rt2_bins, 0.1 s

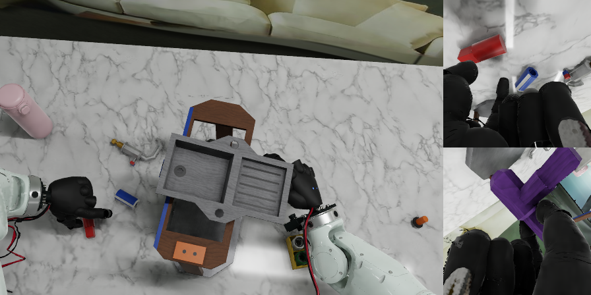R 472 -91 142, 13 99 0, -99 13 0, 21, tips 18 -134 185, 13 -161 183, -10 -138 116, 10 -132 107, 20 -121 92. L 362 291 47, -42 -14 -90, 55 -83 -12, 39, tips -9 130 194, -5 179 199, -10 135 108, 3 134 100, 19 124 93. Camera 168 -31 1122, 34 3 -94, 8 -100 0

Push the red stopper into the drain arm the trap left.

0 128 128 128 128 128 128 255 128 128 128 128 128 128 128 128 128 128 128 128 128 128 128 127 131 127 128 128 114 145 128 128 128 128 128 128 128 128 128 128 128 128 128 128 128
